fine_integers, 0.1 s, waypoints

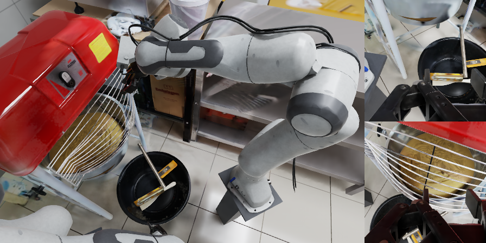R 436 -2 992, 23 60 -77, 93 -36 0, 52. L -35 117 763, 77 13 -62, 18 -98 0, 58. Camera -186 27 1598, 51 -23 -83, -41 -91 0
43587,-240,99227,-21714,-14959,-7870,5234,-3469,11679,76305,-27527,-2462,-13345,5764

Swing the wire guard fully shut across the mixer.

42933,-1048,98930,-21526,-15104,-7747,5169,-3473,11654,76327,-27543,-2282,-13336,5655
